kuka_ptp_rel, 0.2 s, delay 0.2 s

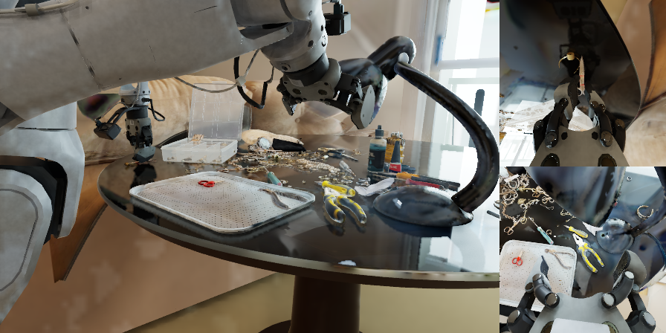R joints -109 -79 124 -133 -51 -30 63, 350 -339 161, 77 23 -59, 28 -96 -2, 121. L joints -20 -50 61 -119 104 -37 -10, 264 243 12, 5 2 -100, -22 98 0, 8. Camera -97 -686 198, 62 76 -21, 78 -63 1

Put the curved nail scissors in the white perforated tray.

L: PTP_REL {A1 -3.82, A2 1.57, A3 1.12, A4 -2.30, A5 0.35, A6 -0.89, A7 1.60}
L: GRIP(0.0)
